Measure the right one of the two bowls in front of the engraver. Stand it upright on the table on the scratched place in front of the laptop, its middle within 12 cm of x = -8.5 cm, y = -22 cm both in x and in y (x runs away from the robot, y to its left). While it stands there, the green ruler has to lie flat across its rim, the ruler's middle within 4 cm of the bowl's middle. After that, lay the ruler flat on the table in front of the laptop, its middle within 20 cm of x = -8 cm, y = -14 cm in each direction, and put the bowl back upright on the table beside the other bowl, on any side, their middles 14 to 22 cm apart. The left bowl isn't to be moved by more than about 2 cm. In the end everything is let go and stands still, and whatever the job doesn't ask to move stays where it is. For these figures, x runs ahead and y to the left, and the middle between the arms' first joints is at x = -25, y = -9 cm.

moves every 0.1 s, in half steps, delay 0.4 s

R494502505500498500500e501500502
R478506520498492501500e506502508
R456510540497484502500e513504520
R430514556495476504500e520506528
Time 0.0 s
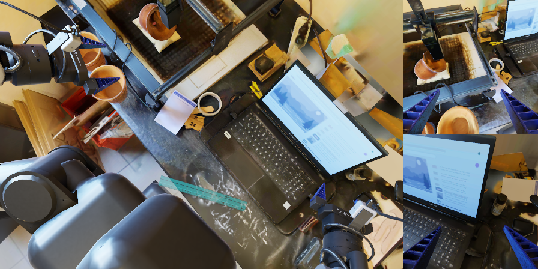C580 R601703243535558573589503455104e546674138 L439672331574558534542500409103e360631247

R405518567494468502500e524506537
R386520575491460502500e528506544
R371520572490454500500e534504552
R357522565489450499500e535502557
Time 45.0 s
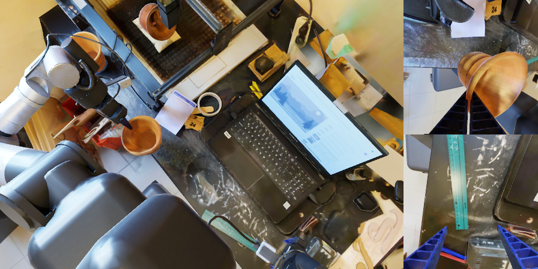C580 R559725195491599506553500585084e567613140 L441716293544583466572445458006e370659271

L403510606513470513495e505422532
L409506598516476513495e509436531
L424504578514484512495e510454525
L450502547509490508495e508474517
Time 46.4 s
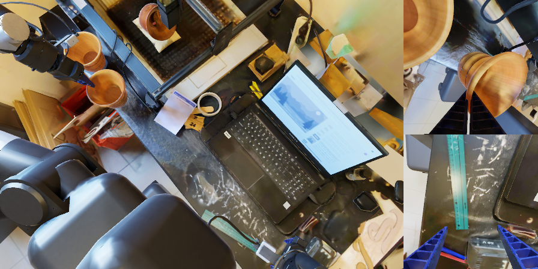C580 R559725195491599506553500585084e567613140 L408718330547588489585452479006e368627283

L500510503
L500510503
L498508501
L500504500500498500530
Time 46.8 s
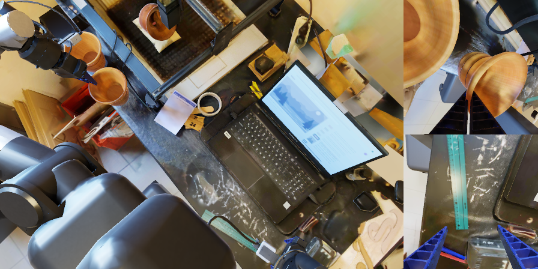C580 R559725195491599506553500585084e567613140 L408721333547588489585452479006e370629286

L500502500500498500530
L500502500500500500522
L497502500500500500505
hold
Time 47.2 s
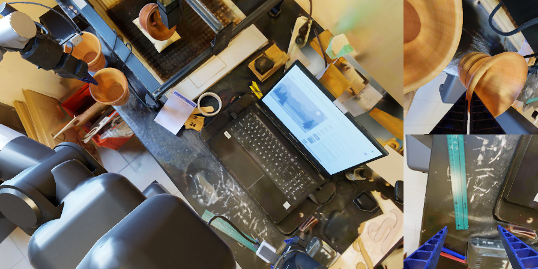C580 R559725195491599506553500585084e567613140 L408723333547588489585452479010e370630287

hold
hold
L492492499
L487480500
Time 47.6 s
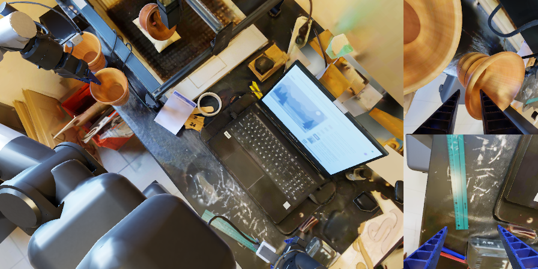C580 R559725195491599506553500585084e567613140 L409723334547588489585452479035e370630287

L484476502
L485478504
L485478504500500500515
L488474504500500500515
L488474504501500502509
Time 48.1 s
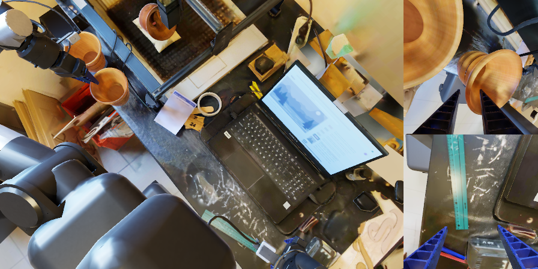C580 R559725195491599506553500585084e567613140 L407721333547587489585452480035e370629286

L488474504
L488474502
L490476500
L491476502498498501522
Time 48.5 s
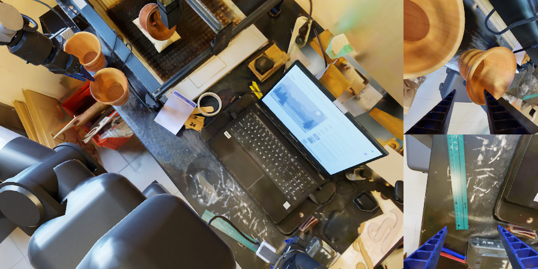C580 R559725195491599506553500585084e567613140 L405715334548587489585451480049e369627285

L493474501498498501522
L494472502500500500513
L496476501
L494476502500500500514
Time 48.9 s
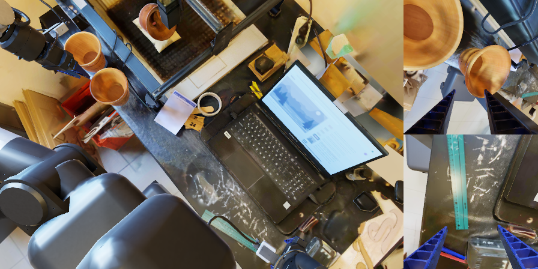C580 R559725195491599506553500585084e567613140 L403710335547588489585452479054e369625284

L494474502500500500514
L496484501500500500508
L497494500
hold
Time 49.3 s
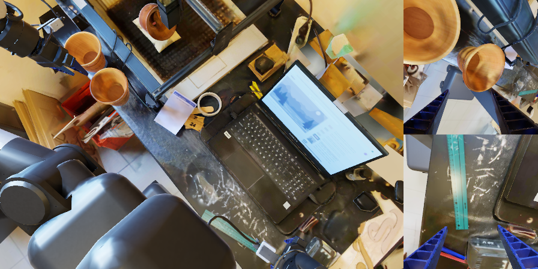C580 R559725195491599506553500585084e567613140 L402704335547587489585451479074e369623284

hold
hold
hold
hold
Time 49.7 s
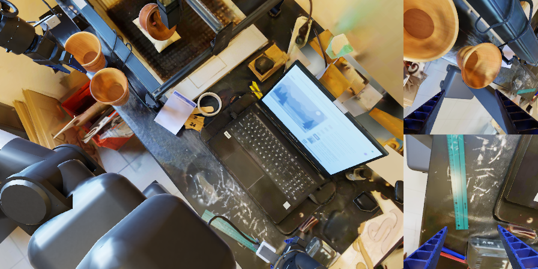C580 R559725195491599506553500585084e567613140 L401701335547587489585451479084e369622283

hold
hold
hold
hold
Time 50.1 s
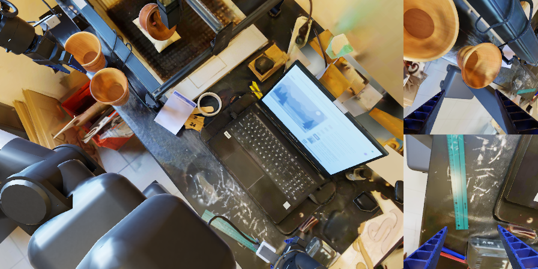C580 R559725195491599506553500585084e567613140 L401701335547587489585451479085e369622283

hold
hold
hold
hold
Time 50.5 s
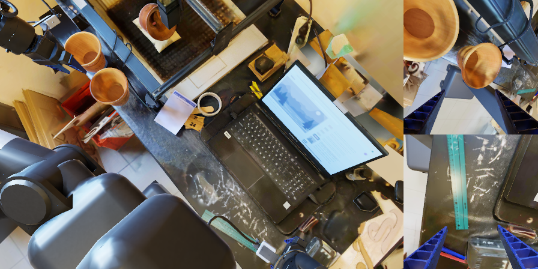C580 R559725195491599506553500585084e567613140 L401701335547587489585451479085e369622283

hold
hold
hold
hold
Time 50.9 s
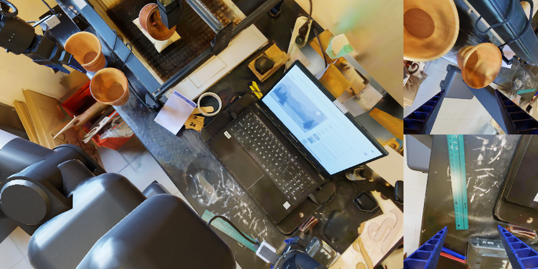C580 R559725195491599506553500585084e567613140 L401701335547587489585451479085e369622283

done
